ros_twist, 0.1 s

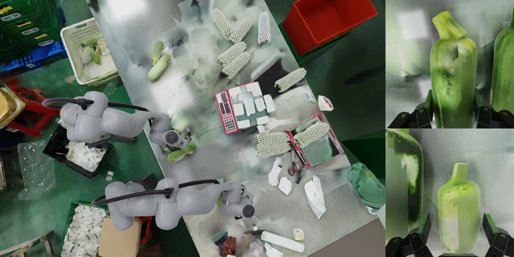R 598 -592 41, -1 0 -100, 96 -27 -1, 85. L 409 -60 43, 0 0 -100, -10 -99 0, 59. Camera 473 -169 1567, 5 8 -100, 89 -45 1

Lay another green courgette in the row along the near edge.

right_twist: {linear: {x: -0.009, y: 0.006, z: -0.029}, angular: {x: 0.00, y: 0.00, z: 0.00}}
right_gripper: {position: 0.086}
left_twist: {linear: {x: -0.011, y: 0.006, z: -0.015}, angular: {x: 0.00, y: 0.00, z: 0.00}}
left_gripper: {position: 0.019}
